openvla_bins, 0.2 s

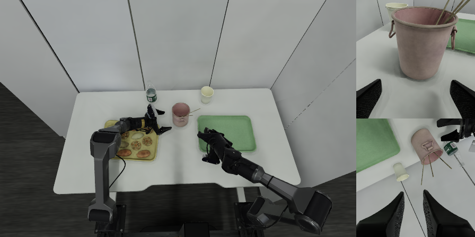R 133 56 893, -20 -40 89, -90 -29 -33, 26. L -68 11 1141, 84 -7 53, 37 80 -48, 100. Camera 1034, 2 -50 -86

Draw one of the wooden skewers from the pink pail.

113 122 135 135 139 104 66 128 128 128 128 128 128 255
